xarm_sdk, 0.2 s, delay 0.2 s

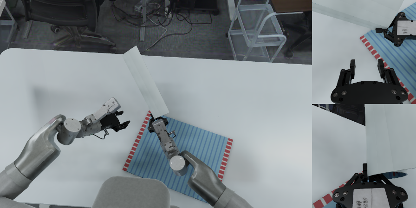R 498 -11 86, 88 45 -13, 47 -86 20, 2. L 451 109 140, 54 -60 -59, -78 -63 -6, 44. Camera -34 -47 1176, 48 2 -88, 6 -100 1
right.set_servo_cartesian([497.6, -10.7, 85.6, 122.4, -76.2, 85.5])
right.set_gripper_position(25)
left.set_servo_cartesian([451.1, 108.9, 140.2, -174.3, -53.6, -55.6])
left.set_gripper_position(533)

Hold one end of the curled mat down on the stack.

right.set_servo_cartesian([491.5, -41.1, 86.9, 101.4, -62.0, 102.5])
right.set_gripper_position(0)
left.set_servo_cartesian([443.6, 81.1, 147.7, -153.8, -47.8, -81.1])
left.set_gripper_position(546)
